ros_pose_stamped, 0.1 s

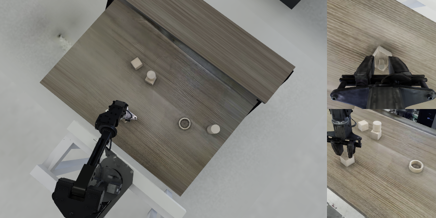R 203 99 46, -1 0 -100, -44 90 0, 23. Camera 226 -54 1007, 8 7 -99, 64 -77 0
pose: {position: {x: 0.2028, y: 0.0986, z: 0.0458}, orientation: {x: 0.225, y: -0.974, z: -0.001, w: 0.005}}
gripper: {position: 0.0227}

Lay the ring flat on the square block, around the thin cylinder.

pose: {position: {x: 0.2080, y: 0.0893, z: 0.0679}, orientation: {x: 0.211, y: -0.977, z: 0.000, w: 0.008}}
gripper: {position: 0.0482}
